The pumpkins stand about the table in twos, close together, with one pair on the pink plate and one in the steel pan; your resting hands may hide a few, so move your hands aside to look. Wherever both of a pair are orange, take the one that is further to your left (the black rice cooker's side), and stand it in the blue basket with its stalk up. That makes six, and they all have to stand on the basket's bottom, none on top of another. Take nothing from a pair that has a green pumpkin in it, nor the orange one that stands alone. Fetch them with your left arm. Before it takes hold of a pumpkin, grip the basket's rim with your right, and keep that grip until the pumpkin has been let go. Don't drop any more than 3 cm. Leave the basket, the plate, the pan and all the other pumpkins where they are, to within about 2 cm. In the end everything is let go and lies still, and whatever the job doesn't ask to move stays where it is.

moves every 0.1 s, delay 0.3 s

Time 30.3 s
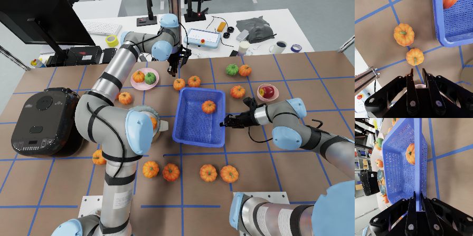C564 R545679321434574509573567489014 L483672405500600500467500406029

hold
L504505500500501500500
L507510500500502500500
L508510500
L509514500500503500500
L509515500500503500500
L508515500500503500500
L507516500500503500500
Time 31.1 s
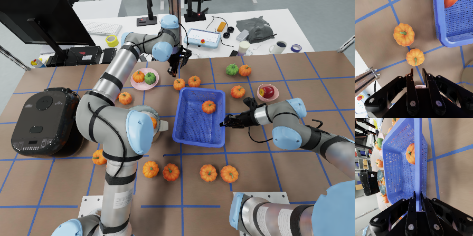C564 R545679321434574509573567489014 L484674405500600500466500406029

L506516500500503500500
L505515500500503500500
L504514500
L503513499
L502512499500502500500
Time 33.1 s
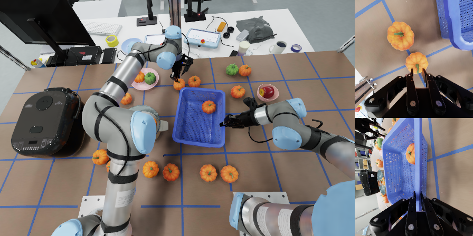C564 R545679321434574509573567489014 L487685405500600500460500408029

L501505499
L501506499
L501505499
L501504500
L501503500
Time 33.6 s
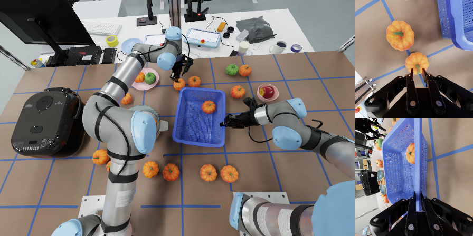C564 R545679321434574509573567489014 L487687405500600500460500408029

L501502500
hold
hold
hold
hold
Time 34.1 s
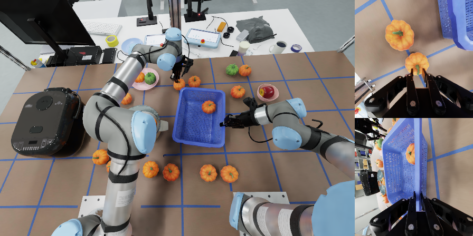C564 R545679321434574509573567489014 L487687405500600500460500408029

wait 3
L499500500500500500471
L499500500500500500471
L499500500500500500471
hold
L499500500500500500485
L499499499500500501495
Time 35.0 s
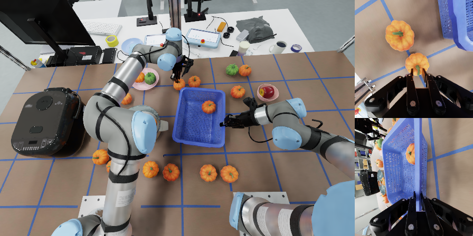C564 R545679321434574509573567489014 L487688405500600500460500409015

L500481500
L500462500
L500444499
L502430498
L506427489
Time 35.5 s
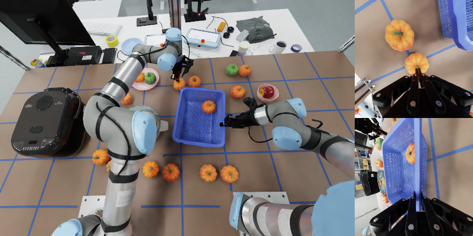C564 R545679321434574509573567489014 L487686405500600500460499409004

L510427481
L516433469
L520438460
L517454466
L512470474
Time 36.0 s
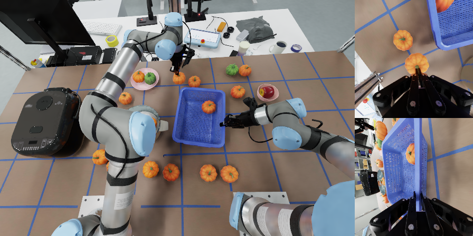C564 R545679321434574509573567489014 L488667403500600500460500409004

L507482485
L504490492
L502495496
L501497498
L501498499
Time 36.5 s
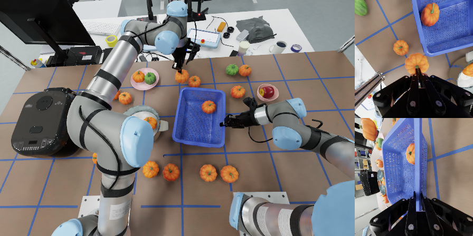C564 R545679321434574509573567489014 L492656395500600500460500409004

hold
hold
hold
hold
L504499494
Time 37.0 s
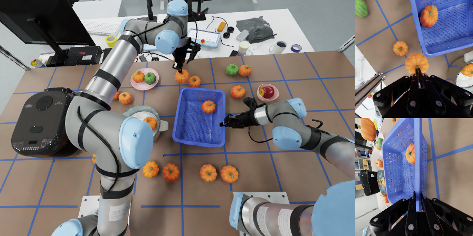C564 R545679321434574509573567489014 L493655394500600500460500409004

L515498478500498499496
L528498454500495499496
L539499429500493499496
L544500410500492500496
L541502404500492500496
L532503417500493500496
L520503441500495500496
L511502464500497500496
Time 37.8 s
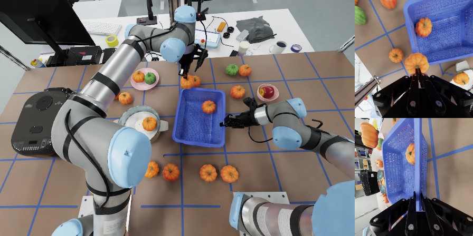C564 R545679321434574509573567489014 L503654376500600500465500406004

L505502481
L502501491
L501501496
L501501498
hold
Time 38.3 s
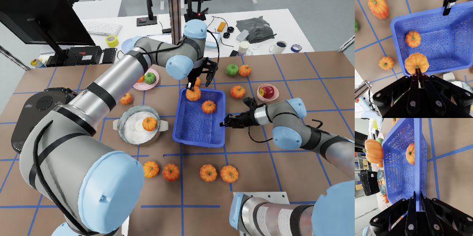C564 R545679321434574509573567489014 L508655362500600500469500405004

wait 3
L500506500
L500512500
L500518500
L500522500
L500520500
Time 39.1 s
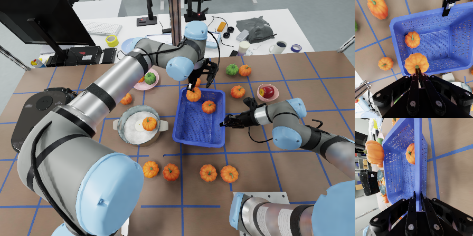C564 R545679321434574509573567489014 L508655361500600500469500405004

L500521500
L500522500
L500524500
L500526500
L499522500
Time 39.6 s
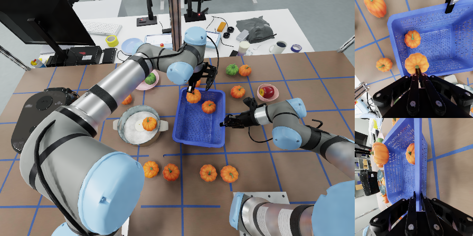C564 R545679321434574509573567489014 L508660361500600500469500405004

L499522499
L499523499
L499524500
L500525500
L500521500
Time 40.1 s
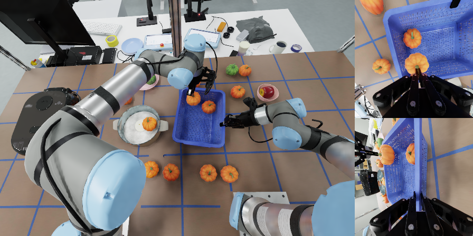C564 R545679321434574509573567489014 L508667361500600500469500405004

L500521500
L499520500
L499520500
L499519500
L499519500
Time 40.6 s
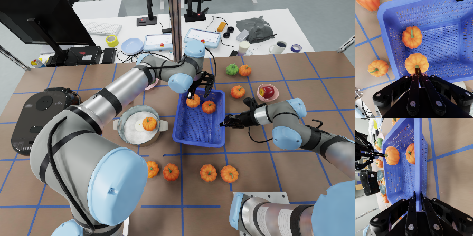C564 R545679321434574509573567489014 L508673361500600500469500405004

L499517500
L499515500
L499514500
L499513500
L499512500
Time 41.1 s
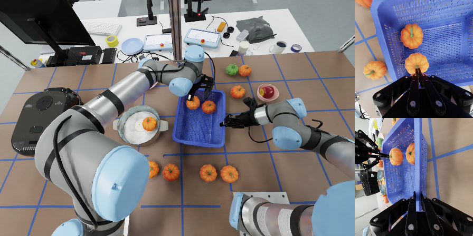C564 R545679321434574509573567489014 L508678361500600500469500405004

L499512500
L499511500
L499510500
L499509500
L499509500
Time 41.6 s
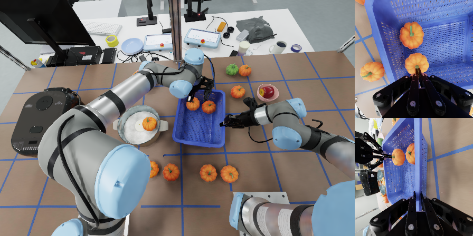C564 R545679321434574509573567489014 L508680361500600500469500405004

L499508501
L499508501
L499507501
L499507500
L499507500
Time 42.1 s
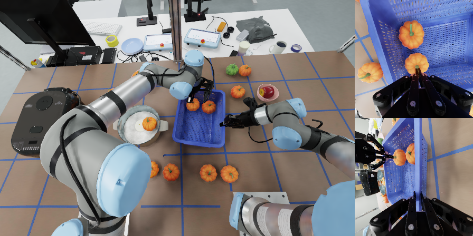C564 R545679321434574509573567489014 L508682361500600500469500405004

L499507500
L499507500
L499507500
L499507500
L499507500
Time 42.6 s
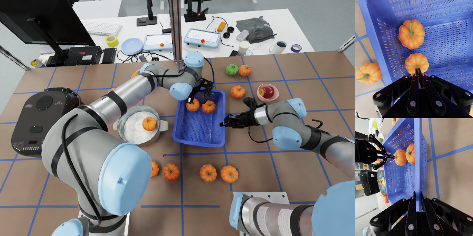C564 R545679321434574509573567489014 L508684361500600500469500405004

L499507500
L499506500
L499505500
L499504500
L499503500
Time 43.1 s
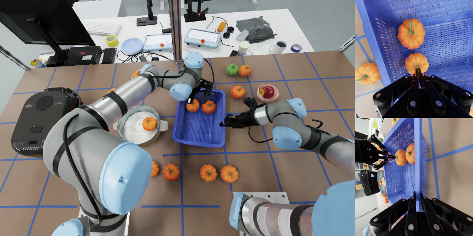C564 R545679321434574509573567489014 L508685361500600500469500405004

L499503500
hold
hold
hold
hold
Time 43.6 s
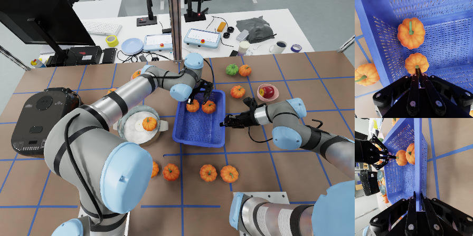C564 R545679321434574509573567489014 L508686361500600500469500405004

hold
hold
L501499500500500500526
L501499500500500500526
L501499500500500500526
L500499500500500500526
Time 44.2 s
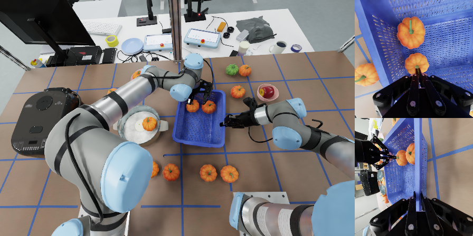C564 R545679321434574509573567489014 L508686361500600500469500405004

L500482500500500500513
L500466500
L500450501
L500438501
L489437503
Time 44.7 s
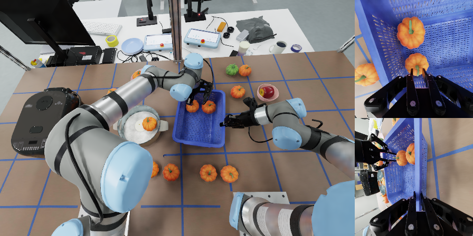C564 R545679321434574509573567489014 L508685361500600499469499405030

L479439505
L479454504
L483469504
L489481502
L494490501
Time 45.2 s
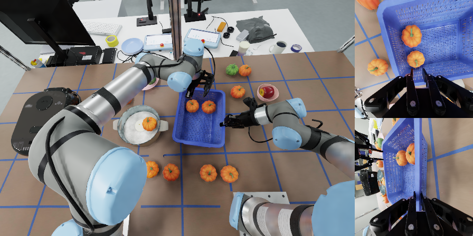C564 R545679321434574509573567489014 L505668362500600500469500405030

L497494501
L499496501
L499497501
hold
hold
